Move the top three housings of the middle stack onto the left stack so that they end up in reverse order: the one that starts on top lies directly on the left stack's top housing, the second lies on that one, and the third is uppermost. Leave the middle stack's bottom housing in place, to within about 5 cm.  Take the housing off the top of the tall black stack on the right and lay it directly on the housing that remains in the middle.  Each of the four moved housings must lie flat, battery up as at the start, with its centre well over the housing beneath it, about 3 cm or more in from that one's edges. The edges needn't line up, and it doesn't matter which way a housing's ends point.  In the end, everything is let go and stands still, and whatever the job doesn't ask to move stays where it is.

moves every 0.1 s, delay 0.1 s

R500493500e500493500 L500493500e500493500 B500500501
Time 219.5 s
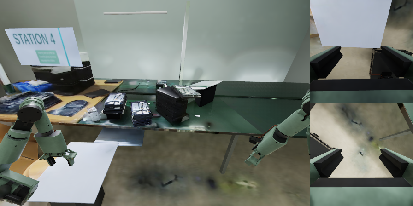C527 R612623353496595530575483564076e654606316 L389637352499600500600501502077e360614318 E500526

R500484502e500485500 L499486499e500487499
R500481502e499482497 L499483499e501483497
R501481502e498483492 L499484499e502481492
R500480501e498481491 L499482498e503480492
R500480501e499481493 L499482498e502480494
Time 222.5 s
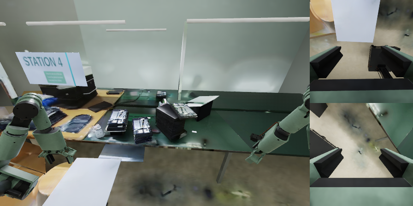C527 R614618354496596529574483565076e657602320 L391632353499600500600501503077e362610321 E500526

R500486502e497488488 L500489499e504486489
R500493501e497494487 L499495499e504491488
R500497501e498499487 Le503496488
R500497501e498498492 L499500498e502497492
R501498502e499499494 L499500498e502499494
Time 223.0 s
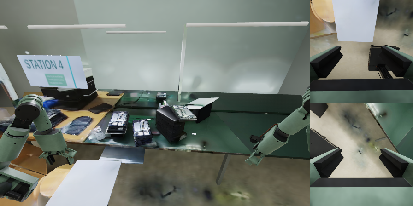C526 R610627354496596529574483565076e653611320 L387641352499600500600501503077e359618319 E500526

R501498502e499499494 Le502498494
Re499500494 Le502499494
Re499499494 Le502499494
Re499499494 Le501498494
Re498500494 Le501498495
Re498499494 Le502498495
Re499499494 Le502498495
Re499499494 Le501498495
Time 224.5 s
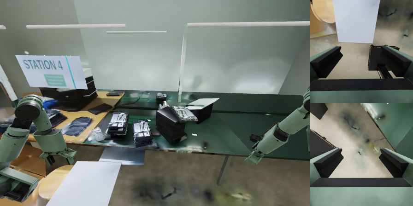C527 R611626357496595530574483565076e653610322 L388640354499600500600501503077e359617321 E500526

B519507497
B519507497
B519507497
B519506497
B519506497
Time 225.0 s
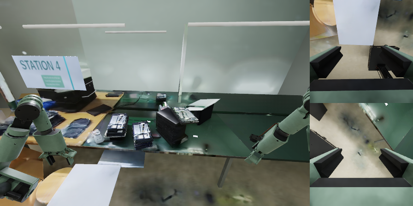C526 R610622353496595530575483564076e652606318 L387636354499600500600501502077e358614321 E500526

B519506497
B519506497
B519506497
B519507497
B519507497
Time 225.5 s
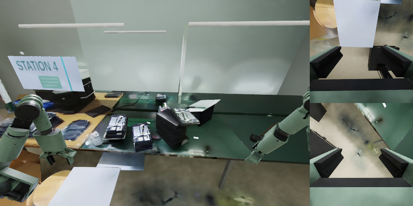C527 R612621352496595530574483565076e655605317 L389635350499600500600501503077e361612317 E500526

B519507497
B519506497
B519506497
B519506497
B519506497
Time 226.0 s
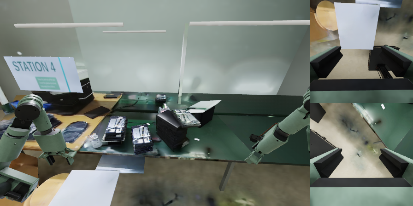C527 R612623349496595530575483564076e654607314 L389637349499600500600501502077e360614316 E500526

B519507497
B518507497
B518507497
B519506497
B519506497
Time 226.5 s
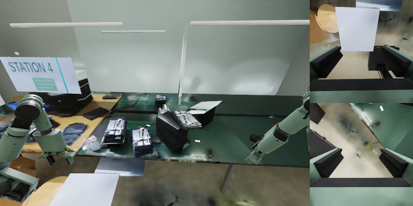C528 R609623352496595530575483564076e652606317 L386636352499600500600501502077e358614319 E500526

B519506497
B519506497
B519507497
B519507497
B519507497
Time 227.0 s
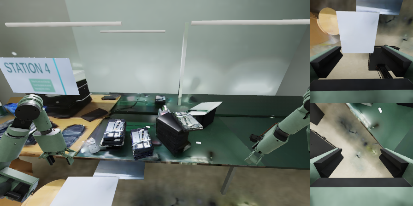C527 R609622355496595530574483565076e652606320 L386636351499600500600501504077e358614318 E500526

B519506497
B519506497
B519506497
B519506497
B519507497
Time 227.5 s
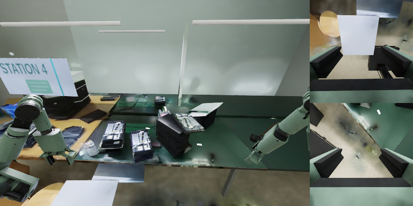C527 R607622350496595530574483565076e650606315 L385636349499600500600501503077e356614316 E500526

B519507497
B519507497
B519506497
B519506497
B519506497
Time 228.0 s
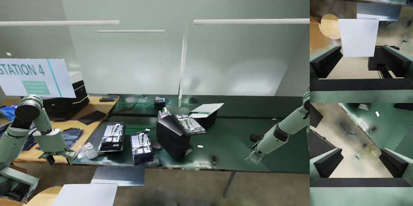C527 R611622355496595530574483565076e654606320 L388636353499600500600501503077e360614320 E500526

B518506497
B518507497
B519507497
B519507497
B519506497
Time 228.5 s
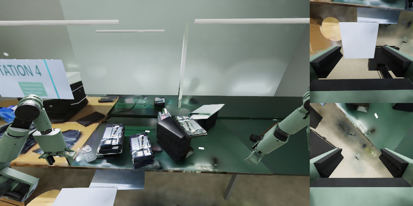C527 R606622351496595530575483564076e649606316 L383636351499600500600501502077e355613318 E500526

B519506497
B519506497
B519506497
B519507497
B519507497
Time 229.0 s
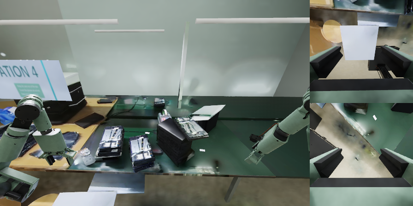C527 R611623354496595530575483564076e654607319 L388637353499600500600501503077e360615320 E500526

B519507497
B519506497
B519506497
B519506497
B519506497
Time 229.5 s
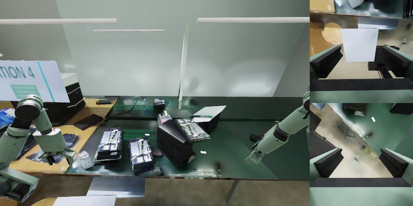C527 R610625355496595530575483564076e653608320 L388638356499600500600501502077e359616323 E500526

B519507497
B519507497
B519507497
B519507497
B519506497
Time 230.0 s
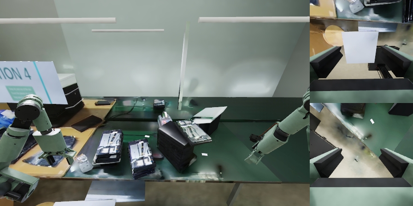C527 R611624353496595530575483564076e653607317 L388637354499600500600501502077e359615321 E500526

B518506497
B518506497
B518506497
B519507497
B519507497
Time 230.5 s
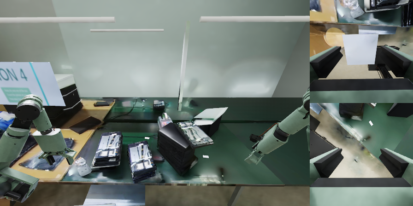C526 R608622355496595530575483564076e651605320 L385635353499600500600501503077e357613320 E500526

B519507497
B519507497
B519506497
B519506497
B519506497
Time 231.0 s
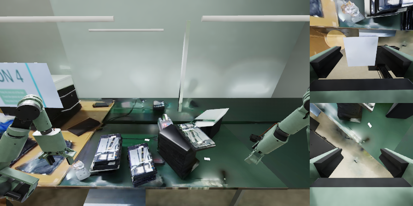C527 R611620356496595530575483564076e653603321 L388633356499600500600501502077e359611323 E500526

B519506497
B519507497
B519507497
B519507497
B519506497
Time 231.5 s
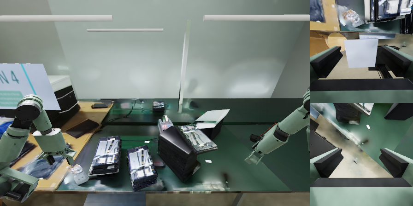C526 R611622354496595530574483565076e654606319 L388636352499600500600501503077e360613319 E500526

B519506497
B519506497
B519506497
B519507497
B519507497
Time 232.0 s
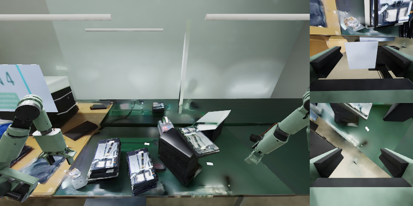C527 R610622353496595530575483564076e653605317 L388636353499600500600501502077e359613320 E500526

B519507497
B519507497
B519506497
B518506497
B518506497
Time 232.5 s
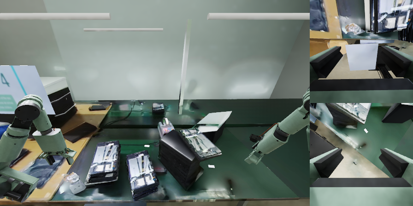C527 R610621353496595530575483564076e653605318 L387635353499600500600501502077e359613320 E500526

B518506497
B519507497
B519507497
B519507497
B519507497
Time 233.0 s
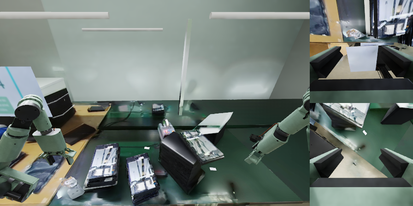C527 R610620354496595530575483564076e653603319 L387634352499600500600501503077e359611319 E500526

B519506497
B519506497
B519506497
B519507497
B519507497
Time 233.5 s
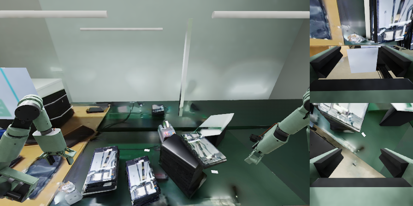C527 R608625353496595530575483564076e651608318 L385638354499600500600501502077e357616321 E500526

B519507497
B519506497
B519506497
B519506497
B519507497
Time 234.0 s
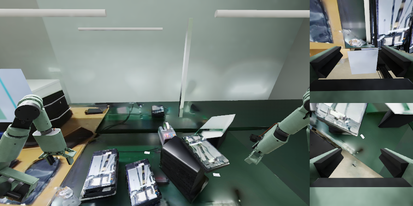C527 R611624355496595530575483564076e654608320 L389638355499600500600501502077e360616323 E500526

B519507497
B519507497
B519506497
B518506497
B518506497
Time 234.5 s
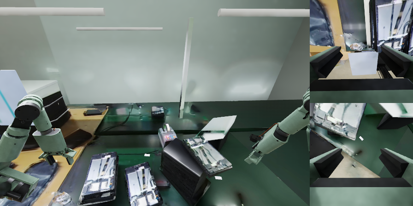C527 R608625355496595530574483565076e651609320 L385639354499600500600501503077e357617321 E500526

B518507497
B519507497
B519507497
B519507497
B514505498
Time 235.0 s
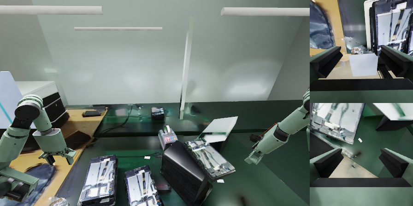C527 R610624354496595530575483564076e652608318 L387638354499600500600501502077e358616320 E500526

B509503498
B505502499
hold
hold
E470608
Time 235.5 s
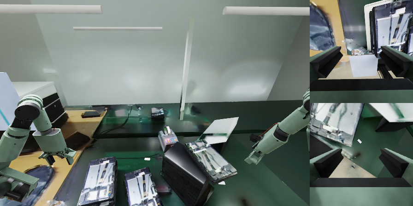C526 R610621353497595530575483564076e653605318 L388635354499600500600501502077e359613322 E499528

E470608
E487566
E499517
hold
hold
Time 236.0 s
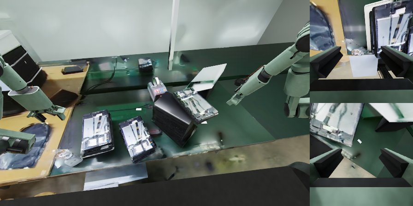C548 R594616361493595529568483571076e640600330 L373630339499600500599501512077e347608303 E494548

R491500502499499502500 L505505504501500498500
R483502503499499504500 L511509509502500497500
R467505506498499506500e494499504 L522517517504500495500e490500491
R455507509497499508500e489500507 L531523523505500493500e492503489
R449507509497501509493 L535523525504499493492
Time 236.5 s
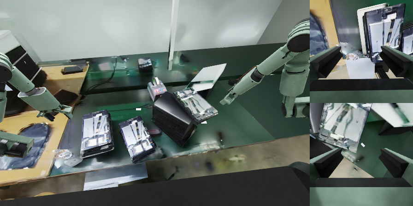C548 R582618363485595526568491573076e635602332 L381636345507600505599493512077e348609301 E494548

R445508508498504509493 L540521527503498494492
R443508506499507508486 L545517527502497497488
R443508504500509508492e464510506 L547513526501496499495
R443508502501510507487e463511503 L549508524499495501492
R444509501502512507492 L550505523498494503494
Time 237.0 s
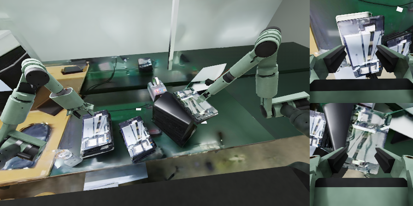C548 R556622367475593528578502563059e619607334 L402645357511599508598487518063e359612305 E494548

R443509499503513507486 L551503521497494505489
R443510497504514507492 L552503519496493507494
R443510494504515508486 L552507519496492507500
R444511492504516508491 L551511518496492506500
R445512489505516509485 L546519517497492504500
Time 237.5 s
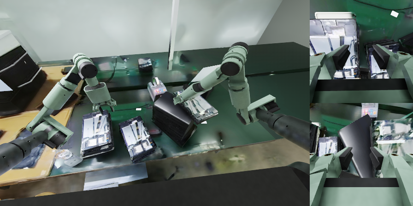C548 R527628367472587541591511539037e597615331 L428649367500600502595499532051e384606317 E494548

R445513487506515509491 L544526516499492502500
R447515483505515510484 L537531515500494500500
R448515480505514511490 L532534514500495498500
R452518475504512512487 L522526510500497498500
R455519472503510513494 L514518506500498499500
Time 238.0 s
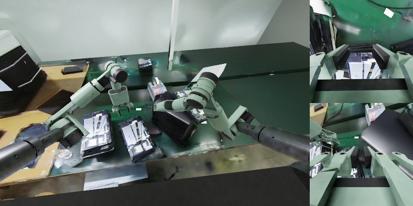C548 R496635358470575558595529512010e578626314 L448665376500600500590501544051e401604320 E494548

R460522466500507515491 L507509503
R464524462498504516500 L502502501e494495504
R474526458495499517500 Le491494505
R480526456493495518500e540520466 L499499501
R490526458490492517500e552516474
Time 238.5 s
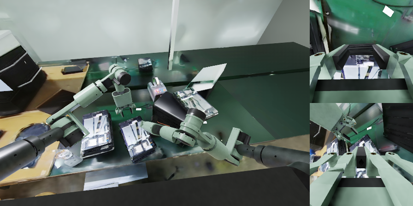C548 R479647338450566556582558504000e583637294 L450668376500600500590501545051e402602320 E494548

R496525460488489516500
R503522465488489514500
R506519469488489512500
R507515473488489511500 Le493496503
R508513476489489510500 Le492495503
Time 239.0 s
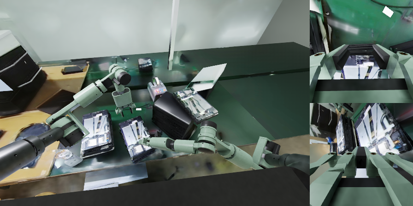C548 R478657320424558529562578505000e611640287 L451668376500600500589501545051e401602321 E494548

R508512480490490508500e540490503
R508510481490491507500e533489505
R508509483490492507500
R508509485492492506500
R505506490494494504500
